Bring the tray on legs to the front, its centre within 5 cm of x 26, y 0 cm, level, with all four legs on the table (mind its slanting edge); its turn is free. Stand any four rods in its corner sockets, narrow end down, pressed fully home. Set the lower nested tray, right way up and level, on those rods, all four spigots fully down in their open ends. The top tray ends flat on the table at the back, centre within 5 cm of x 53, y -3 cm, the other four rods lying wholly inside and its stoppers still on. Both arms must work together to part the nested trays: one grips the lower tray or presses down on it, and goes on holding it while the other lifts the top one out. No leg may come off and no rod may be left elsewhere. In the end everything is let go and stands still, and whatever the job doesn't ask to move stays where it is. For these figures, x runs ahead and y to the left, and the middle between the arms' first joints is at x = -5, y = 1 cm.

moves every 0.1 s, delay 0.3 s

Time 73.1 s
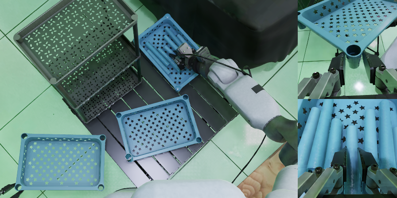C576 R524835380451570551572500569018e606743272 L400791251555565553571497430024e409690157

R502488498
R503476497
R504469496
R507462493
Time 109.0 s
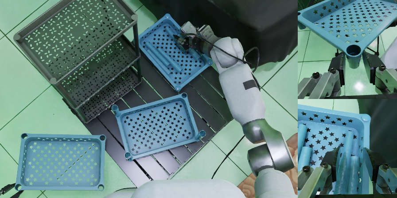C576 R529821396457571555571489569037e586754268 L400791251555565553571497430024e409690157

hold
R501498501
R501498501
R501498501
R500498502
R500498501
R500499501
R501499501
hold
R497506505500501500490
R493513510501503500490
R489518511500503500493
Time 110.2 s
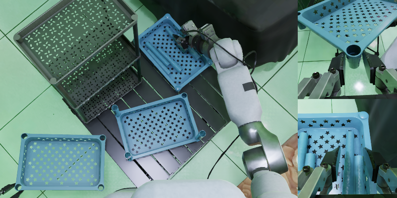C576 R529821396457571555580501561037e583756266 L400791251555565553571497430024e409690157

R490521511499503500500e490494515
R496522509e495493514
R498523503
R500518500
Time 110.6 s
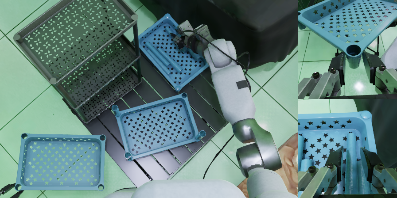C576 R526826399459571557582501558028e578755269 L400791251555565553571497430024e409690157

R500510500
R500506501
R500505502e506496505
R500504501500500500472e506497504
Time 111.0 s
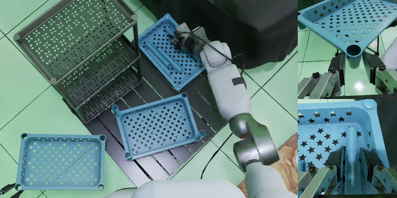C576 R525834400460571557582501557028e576753273 L400791251555565553571497430024e409690157

R503502501501500499472
R502500501500501500483
R501501500500500500483
R501501500500500500483
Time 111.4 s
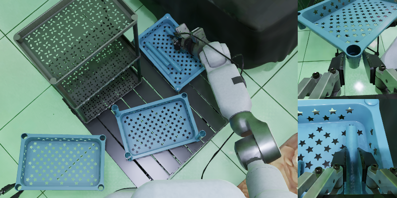C576 R524836401459571558582501557018e577752274 L400791251555565553571497430024e409690157

R501493499
R501485499
R501473499
R501467497
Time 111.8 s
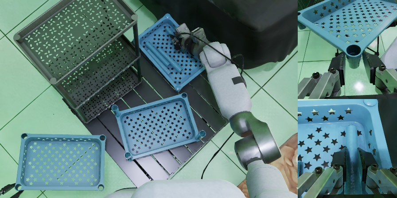C576 R525835401460571558582501557018e577752274 L400791251555565553571497430024e409690157

R505460492e526502486
R506457487e530501484
R505473492
R497489498
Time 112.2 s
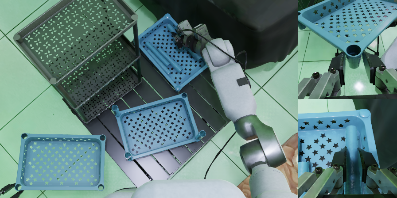C576 R526825399460572557583501556018e582753271 L400791251555565553571497430024e409690157

R498500499
hold
hold
R501491489502493497490
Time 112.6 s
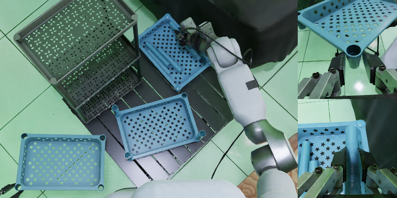C576 R528816397460571558582500557018e589753267 L400791251555565553571497430024e409690157

R501482478504485493490
R504474471505482493490
R500471466505481495490
R501480466506481494490
R501489468507482493490
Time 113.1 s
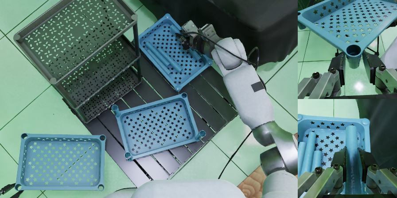C576 R529813393457572555576495565018e595752266 L400791251555565553571497430024e409690157

R500497468507482493490
R501500470507482493490
R502501470508483494490
R502501471508483494490
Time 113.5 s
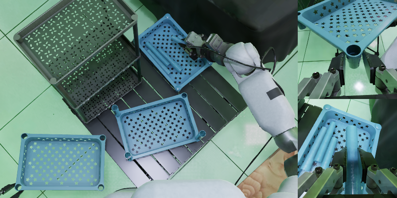C576 R530805378448571548552481583018e611746261 L400791251555565553571497430024e409690157

R501503469507483494490
R501501471508483494490
R502501470508483494490
R502501470508483495490
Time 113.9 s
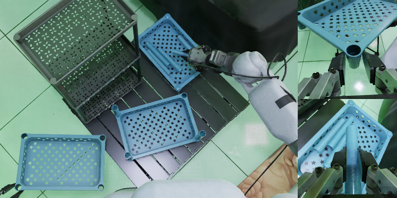C576 R532805368444570544531468590018e620742257 L400791251555565553571497430024e409690157

R501501471509483495490
R502503471509483495490
R501503471509483496490
R502504471509484496490
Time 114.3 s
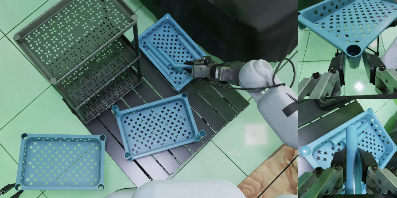C576 R533805356439569538505455589018e627737253 L400791251555565553571497430024e409690157

R502504473509486496490
R501504478508488497490
R500503482506490498490e503499491
R500502490503494499490e501501494
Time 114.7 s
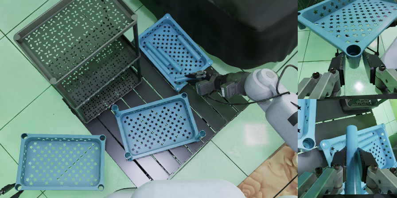C576 R535806344434568532478442578018e633732249 L400791251555565553571497430024e409690157

R500501492502496499490
R501502492503495499490
R501502491503495500490
R501503492503496499490
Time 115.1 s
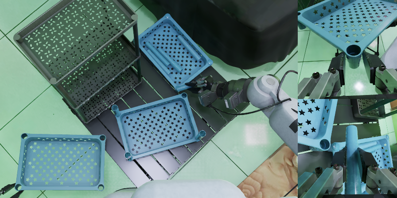C576 R535808338432567529467437570018e635730245 L400791251555565553571497430024e409690157

R502503494502497499490
R499501493502496500490
R500501494502496499490
R501502494502497499490
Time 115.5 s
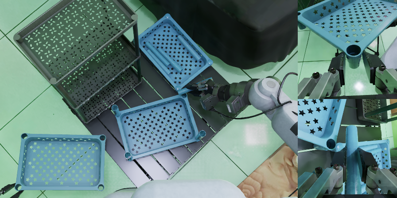C576 R536808335431567527462434565018e636729244 L400791251555565553571497430024e409690157

R500500496517483493490
R500500498531469487490
R498498499534465486490
R498497500534466486490
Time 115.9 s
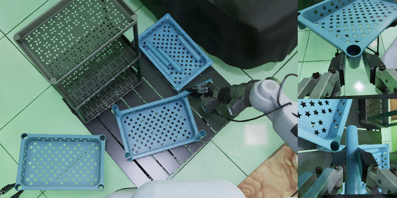C576 R536809333431567526454431556018e637728244 L400791251555565553571497430024e409690157

R498497499534466486490
R498497499534465486490
R498497500534465486490e508480513
R498498499534465486490e508480513
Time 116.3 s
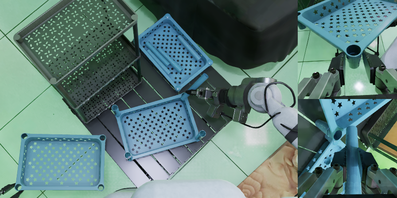C576 R536810332431568526428432487018e638726245 L400791251555565553571497430024e409690157

R499498498519480492490
R498499498504495498490
R499498501
R499498501
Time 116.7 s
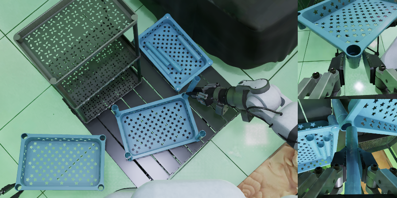C576 R536810332431568525440466428018e641720249 L400791251555565553571497430024e409690157

R499498501
hold
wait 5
R500502501
R499504502
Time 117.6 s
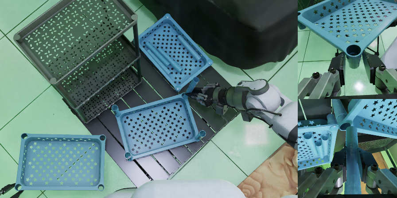C576 R536809332431568525442468425018e641719250 L400791251555565553571497430024e409690157

R499506502
R499506502
R499506502
R499505502
R499505503
R499504503
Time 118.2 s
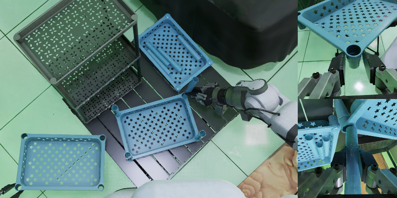C576 R536811333431568525441468425018e640721250 L400791251555565553571497430024e409690157

R499504503502500500490
R499505502503500498490
R499506499505501496490
R496504496507500494490
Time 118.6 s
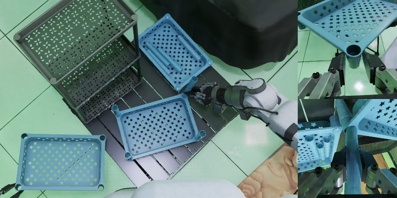C576 R535812334431568526442469425018e639722251 L400791251555565553571497430024e409690157

R495503492507499494490
R495501493507499494490
R496503493507500493490
R495504492508500493490
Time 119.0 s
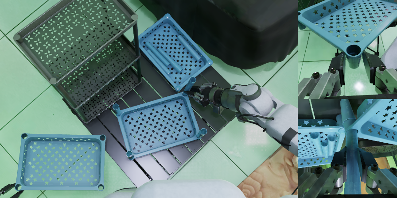C576 R535814335435569532439479423018e639722250 L400791251555565553571497430024e409690157

R495505491507499494490
R496506492503499498490
R497506494
R499506495
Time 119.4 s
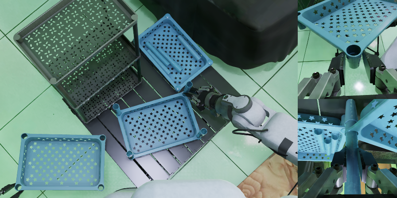C576 R535815334443571542438497422018e639723248 L400791251555565553571497430024e409690157

R501507495
R502509494
R503509493
R503508493
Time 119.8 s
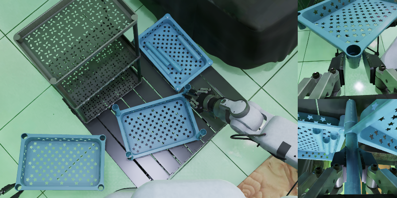C576 R534815334444570543438499421018e639723248 L400791251555565553571497430024e409690157

R504509493
R505510492
R506512491
R507513490
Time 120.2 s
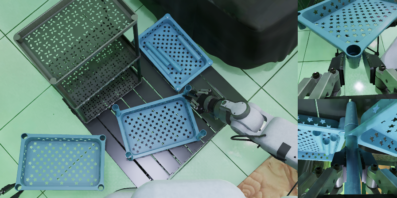C576 R534816333443570544438499421018e639723247 L400791251555565553571497430024e409690157

R508515489497500498490
R508515490497500498490
R507514490497501498490
R507514490497501498490
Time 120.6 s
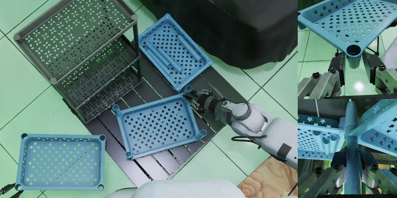C576 R534816333442569544439500421018e640723247 L400791251555565553571497430024e409690157

R500500500500500500490
hold
R501502499
R501502499
R501502499500500500521 L502499500
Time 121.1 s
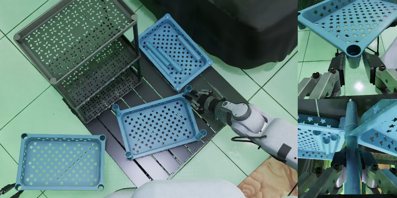C576 R534816333442568545438500421018e640723247 L400791251555565553571497430024e409690157

R501502499500500500521 L503498501501500498490
R509492492499500500517 L508494502502499496490
R517481485499500500505 L512493502503500494490
R522476488500499500500 L515491502504500492490
R520477491500497501500 L514491503503500492490
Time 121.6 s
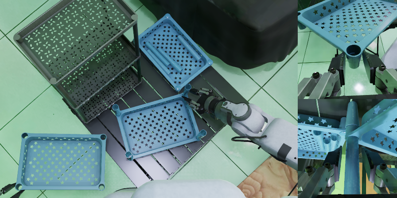C576 R535816333443568545439500421032e640723247 L400790251555564553571497430024e409690157

R520481499500497500500 L514492502503500493490
R520482506501496500500 L514491503503500493490
R519482508501496501500 L514491503503500492490
R523485509501497500500 L514491503504500492490
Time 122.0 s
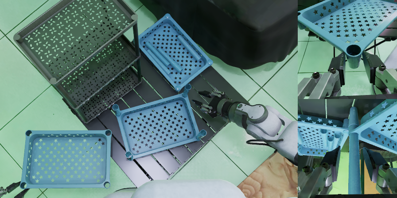C576 R545808329442569542440499420036e646712242 L406786253562554557571493430024e410692157

R521486509501497500500 L513492502503500493490
R518488508501497500500 L511494502502499494490
R515490507 L509495502502500495490
R509494505 L506497500501500497490e496497503
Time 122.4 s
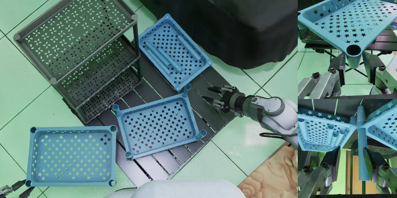C576 R552802331439569539445499416036e649705240 L412782254567544559570489429024e410694157

R506495504500499500500 Le495494503
R506494503
R508494505
R506495503501499500500
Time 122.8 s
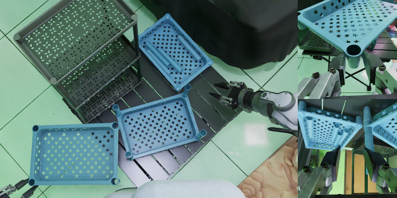C576 R557799332438569538448499415036e650702239 L415780255569539561570487430024e410694157

R505495502
R507495503
R506495503500499500500
R504496503
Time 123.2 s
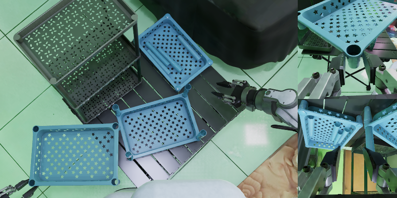C576 R559798333437569537449499414036e651701239 L415780255569539561570487429024e409694158

R503497504
R502498502
R501499501
hold
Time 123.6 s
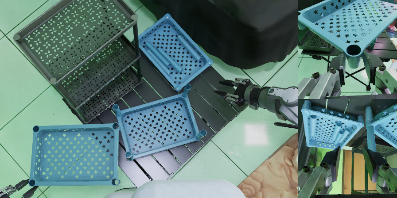C576 R561796334437569536450499413036e651700239 L415780255569539561570487429024e409693158

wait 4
L506500501
L512500501
L521499500500499498490
L526499500500498498490
L530500500500498498490
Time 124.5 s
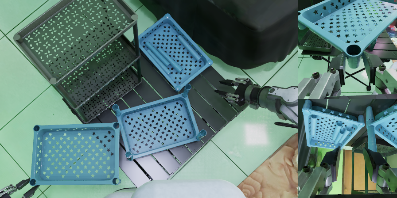C576 R561796334437569536450499413036e651700239 L416780255569539561570487429024e410693157

L531498501
L531498501500499498490
L530498501501498497490e521507488
L530499500500498497490e524509487
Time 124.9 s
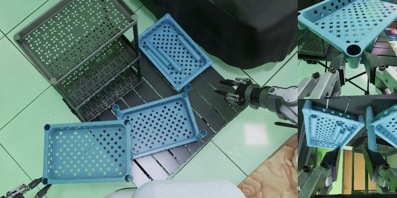C576 R561796334437569536450499414036e651700239 L425780256568538563571486431024e414693154

L529498503
L529497504501498498490
L530498502501498498490e523506490
L531499501500498498490e525507489
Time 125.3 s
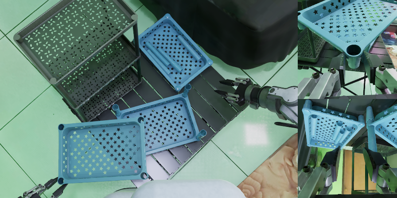C576 R561796334437569536450499414036e651700239 L438780257568536564572484433024e423694149

L529497504501498498490
L529497504501498498490
L529498504500498497490
L529499506500497497490
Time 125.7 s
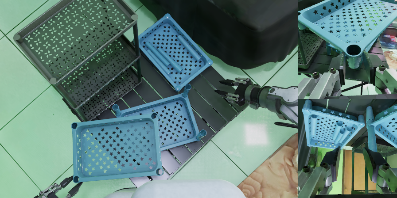C576 R561796334437569536450499414036e651700239 L450780258566534567574483435024e431696146

L528500508501497497490
L527499511501497496490
L525500513501496496490e502505501
L525500515501495496490e498505502
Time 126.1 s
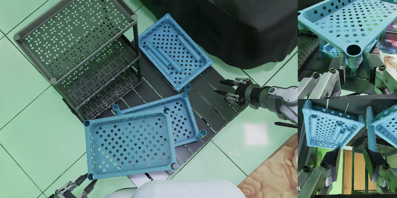C576 R561796334437569536450499414036e651700239 L461780260565532569576481437024e437697144

L527501514500496495490
L525501517500496495490
L523501519501495495490e500514504
L514500512501497497490e490506505
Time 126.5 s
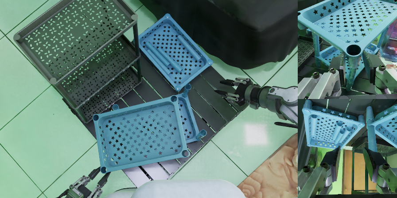C576 R561796334437569536450499414036e651700239 L470781266562528574579478442024e439700144

L515501507500499497490
L514502510500498498490
L514502511501497497490e495509505
L509500508e488504505
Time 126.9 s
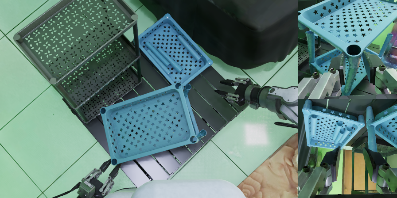C576 R561796334437569536450499414036e651700239 L477781271559524577580474446024e439704145

L509503503
L507504503
L506504504
L506504504e492504504
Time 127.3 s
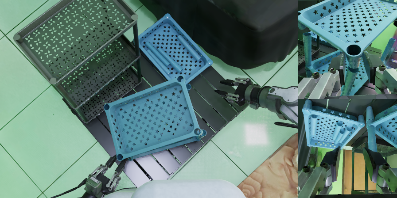C576 R561796334437569536450499414036e651700239 L481782275557522579581472449024e438707147

L506504504e490504505
L508503503500500499490
L505502502
L502501501
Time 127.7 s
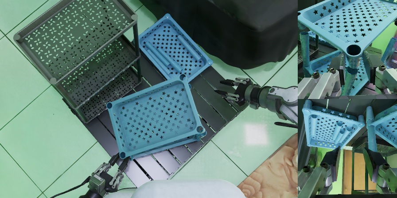C576 R561796334437569536450499414036e651700239 L483783277557522579582472449024e437709148

Le496500502
Le496500502
hold
hold
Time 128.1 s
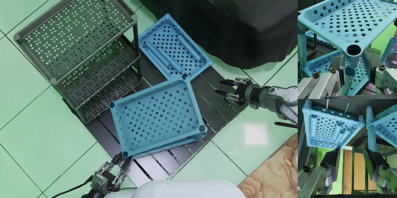C576 R561796334437569536450499414036e651700239 L485784277557521579581471449024e436710148

hold
L500503501
L499506501
L499508500
L500506500500501499490
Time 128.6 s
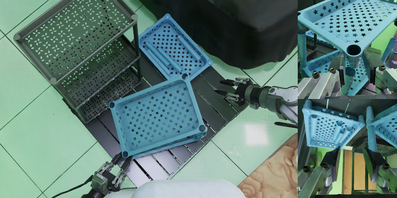C576 R561796334437569536450499414036e651700239 L485784277557521580581471450024e435710149

L499505499e494503504
L497504499
L497505499499500501490
L497504499499500502490
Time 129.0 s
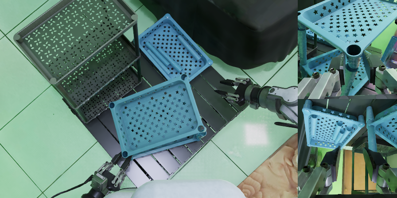C576 R561796334437569536450499414036e651700239 L485787278557521579581471449024e435712150

L499504500498500508490
L502503501497500514490
L503499501496499516490
L502498501496499516490
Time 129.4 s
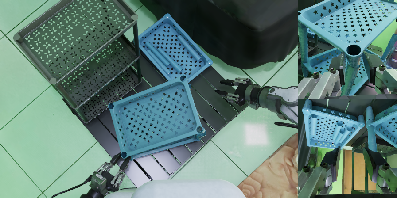C576 R561796334437569536450499414036e651700239 L484789277557524579582473449024e434712150

L502496501497500513490e495486497
L502495502498500510490e490489500
L504497499499501505490
L502497500
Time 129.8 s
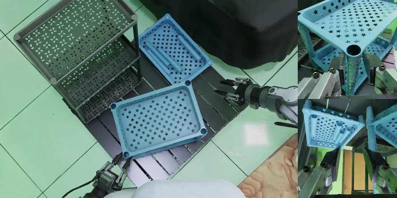C576 R561796334437569536450499414036e651700239 L484790277549541577586489451024e437707147

L500500499
hold
hold
L500500500500500501490
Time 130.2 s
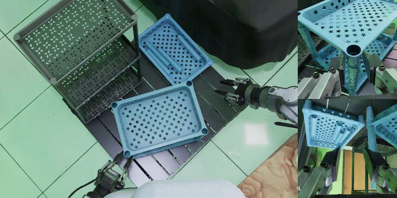C576 R561796334437569536450499414036e651700239 L485789278547545576587494451024e435704146

L500500500500500503490
L500500500
Le493498502
L500501500499499501490e492499503
L501502499
hold
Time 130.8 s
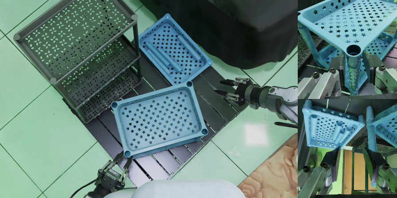C576 R561796334437569536450499414036e651700239 L485788278545546576587496451024e435704146

L500502499500500502490
L500502500
L500503499
L499503499
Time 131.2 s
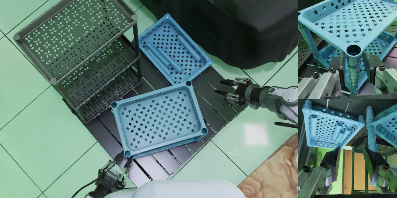C576 R561796334437569536450499414036e651700239 L485789278545547576587497451024e433704147

L499503499
L499503499
L499503499
L499503499
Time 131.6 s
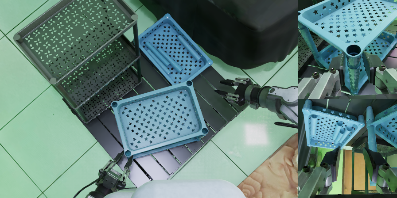C576 R561796334437569536450499414036e651700239 L485788278544547577587498451024e434704147

L499502499
L499502499
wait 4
L499500499499500500508
hold
L499499500
L499498500
